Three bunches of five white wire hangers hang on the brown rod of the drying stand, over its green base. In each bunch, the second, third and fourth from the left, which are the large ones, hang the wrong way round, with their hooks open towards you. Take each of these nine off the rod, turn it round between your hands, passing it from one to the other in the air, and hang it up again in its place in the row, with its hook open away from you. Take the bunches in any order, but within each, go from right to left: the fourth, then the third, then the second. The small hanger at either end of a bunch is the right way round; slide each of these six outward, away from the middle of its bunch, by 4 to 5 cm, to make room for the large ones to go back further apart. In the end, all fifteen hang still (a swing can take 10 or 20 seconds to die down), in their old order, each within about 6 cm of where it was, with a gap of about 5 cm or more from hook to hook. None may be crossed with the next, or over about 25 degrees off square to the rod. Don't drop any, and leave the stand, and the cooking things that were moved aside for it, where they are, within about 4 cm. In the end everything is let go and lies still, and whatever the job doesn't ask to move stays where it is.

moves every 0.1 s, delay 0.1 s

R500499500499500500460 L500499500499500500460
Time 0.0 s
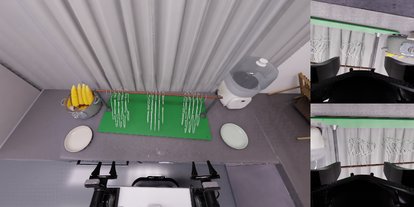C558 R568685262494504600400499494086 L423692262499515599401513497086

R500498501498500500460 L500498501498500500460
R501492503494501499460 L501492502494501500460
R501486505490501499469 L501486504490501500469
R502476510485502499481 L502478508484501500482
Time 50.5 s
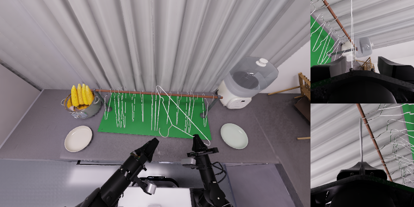C558 R551636286492498600448586498002 L500604273564513576530405491060

R538552478497513539499 L503515504495498503500
R539553479500513541499 L504516506495498503500
R539552481502514541499 L505516506495498503500
R536550483503514539499 L505515506496498503500
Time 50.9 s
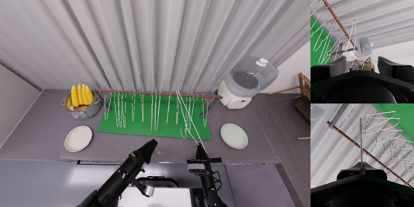C558 R560652280502503600418558500002 L499604272564513576530405491060

R535548486503514536499 L505515506496498503500
R528548488498512530499 L505514505496498503500
R522549490493511525499 L505511505497498503500
R511540493488508516499 L504508503
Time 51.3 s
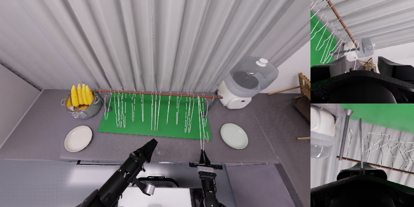C558 R570672275513514598402513511002 L499607273562517576532405495060

R502531495485504509499 L502503501
R497514503484504502499
R495502511483504498499 L499498500
R495489522484503496499 L499498500
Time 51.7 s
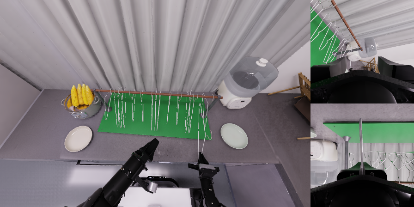C558 R569680274514532594401501514002 L500608274561519577533406496060

R495482530485501495499 L499498500
R496473544488499498499
R496468555491496501499
R501464566495495504499
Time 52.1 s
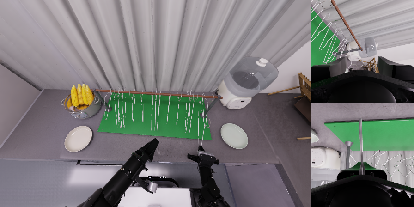C558 R569672287518549585402502520002 L500608274561519577533406496060

R504463571499495505499
R506469568502495504499
R507475563505495503499
R505481554507495502499
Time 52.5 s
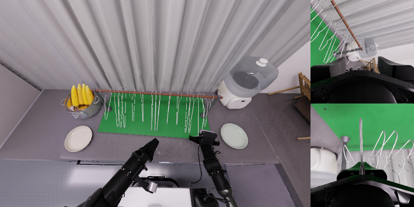C558 R572667306516556581402499520002 L500608274561519577533406496060

R503484547508495501499
R500488539509496500499
R500489535510496500499
R499497527509497501499
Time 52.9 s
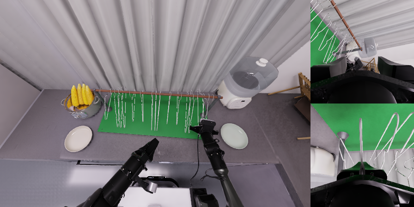C558 R576670320516558580402500520002 L500608274561518577533406496060

R499502521507498501499
R498505514505498501499
R498506510504498501499
R498505505503498501499
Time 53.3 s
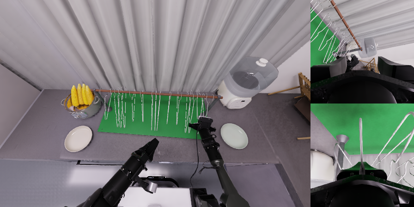C558 R578678326517560578402501521002 L500608274561518577533406496060

R498504502502499501499
R496495501504498501499
R495493500504498501499
R495493499504498502499
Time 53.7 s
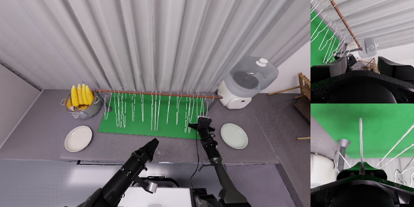C558 R579682327518562577402502522002 L500608274561518577533406496060

R495493499504498502499
R495493499504498502499
R495493499504498502499
R495493499503498502499
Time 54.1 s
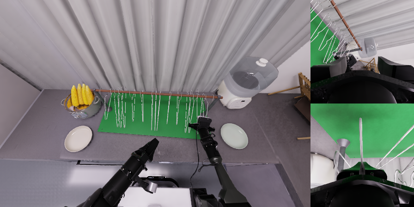C558 R579682327518561577402502521002 L500608274561518577533406496060

R496493499
R497493499
R498493500
R499494501
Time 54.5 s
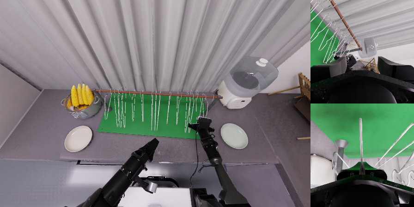C558 R578682327516561577402500521002 L500608274561518577533406496060

R499494501
R499494501
R499495502
R499496502
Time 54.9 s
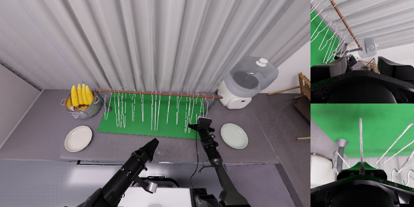C558 R578681326516561578402500521002 L500608274561518577533406496060

R499497502
R499497502
R500497502
R500498501
R500498501
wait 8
R501501500
R501502501
R501504501499501500499
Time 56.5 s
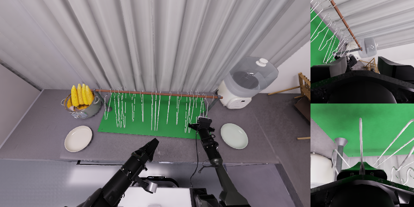C558 R578680327516560578402499520002 L500608274561518577533406496060

R501506501
R500507501
R500507501
R500507500
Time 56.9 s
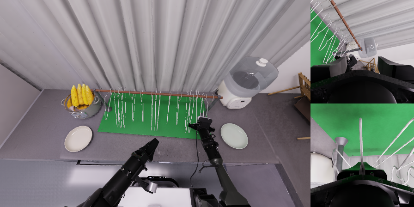C558 R578680327516560579402500521002 L500608274561518577533406496060

R499507500498500499514
R499507500498500499512
R499507500498500500508
R499507500
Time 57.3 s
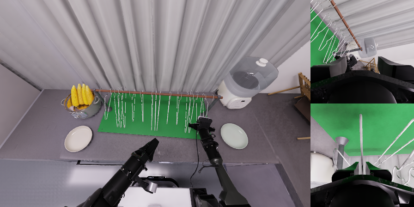C558 R578681327517560579402500521013 L500608274561518577533406496060

R499506500
R499504499
R499501498
R499498497
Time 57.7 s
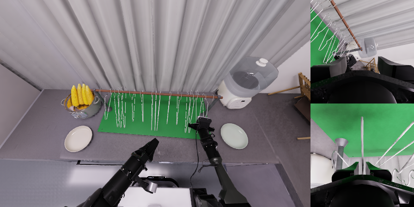C558 R578682327517560578402500521013 L500608274561518577533406496060

R499492494
R499485491
R498475487
R497468484
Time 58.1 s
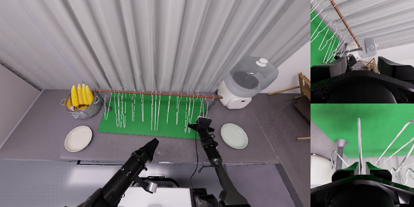C558 R577679326516561577402499521013 L500608274561518577533406496060

R494463485503499499508
R490461487504499499508
R483470492501500500505
R478480496497501500500
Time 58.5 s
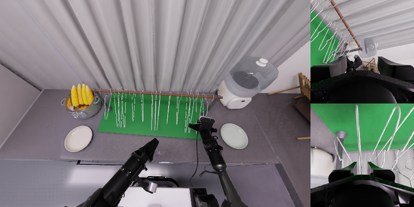C558 R574669323516559579402499520020 L500608274561518577533406496060

R478488498495502500500
R481493499494503499500
R486507502492503499500
R490519504491503499500
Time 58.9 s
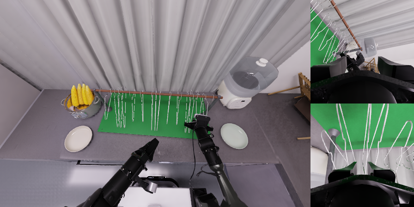C558 R565664322514562577402498520021 L500608274561518577533406496060

R496528507493503499500
R501531509495502499500
R505528510497502498500
R506527511
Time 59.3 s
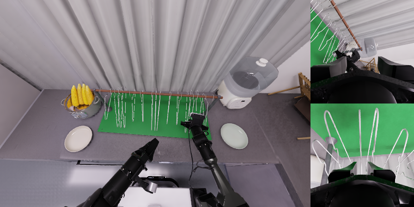C558 R562672325515567573402498522021 L500608274561518577533406496060

R508523509
R508520508
R508514505500500498500
R508510503
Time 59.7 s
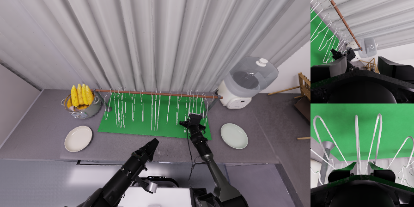C558 R562678328515567572402498522021 L500608274561518577533406496060

R508506500
R507504499
R507503498
R507502498
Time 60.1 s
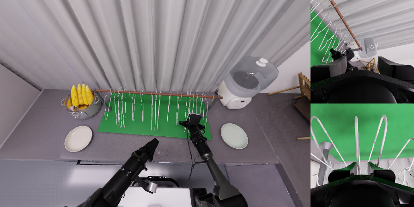C558 R562680329515567573402498521021 L500608274561518577533406496060

R507502498
R507502498
R506502498
R504502498
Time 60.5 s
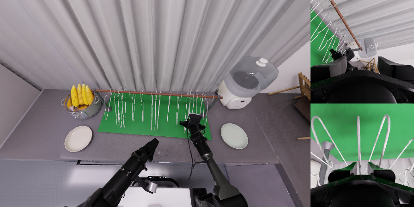C558 R563680329516567573402499522021 L500608274561518577533406496060

R503501498
R502500498
R501500499
hold
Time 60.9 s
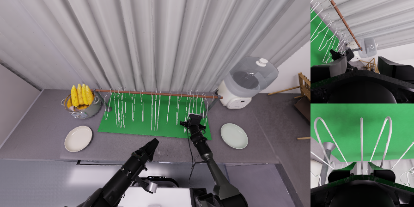C558 R564681329516567572402500522021 L500608274561518577533406496060

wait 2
R500499499500501500479
R500499499500501500479
R500499500500500500492
hold
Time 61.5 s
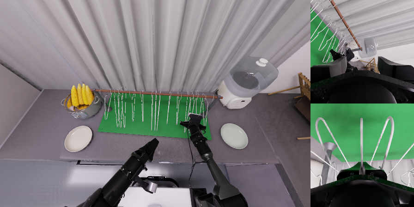C558 R564681329517567572403500523002 L500608274561518577533406496060

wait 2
R498495501
R498490501501500501499
R498485502
R498480504
R500474507501498501499
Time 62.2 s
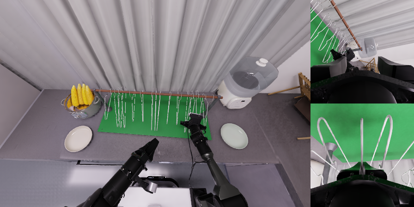C558 R564679329517568571403500524002 L500608274561518577533406496060

R502471508
R506472510499497501499
R509475511497497501499
R509481512496497501499
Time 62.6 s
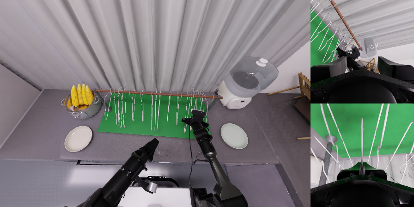C558 R566670331515569571403498522002 L500608274561518577533406496060

R508485513495497501499
R507498515494498501499
R506508516494498501499
R504520511496500502499
